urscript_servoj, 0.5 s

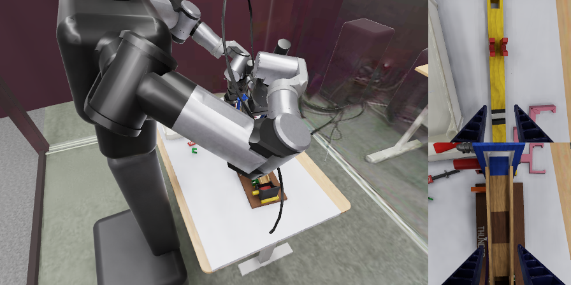R joints -57 -43 47 -102 -71 78 -111, 374 -35 229, 5 42 -90, 99 -13 0, 42. L joints -67 37 -86 -59 65 59 -42, 455 241 54, 16 24 -96, 98 -16 12, 34. Camera -19 -605 821, 26 64 -72, 92 -38 0
servoj([-1.0020, -0.7473, 0.8223, -1.7879, -1.2360, 1.3650, -1.9363]) # right
rq_move(152) # right
servoj([-1.1755, 0.6494, -1.5020, -1.0307, 1.1310, 1.0256, -0.7416]) # left
rq_move(171) # left

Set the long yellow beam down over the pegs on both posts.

rq_move(153) # right
servoj([-1.1381, 0.5621, -1.4872, -0.8347, 1.1727, 0.9663, -0.6201]) # left
rq_move(169) # left
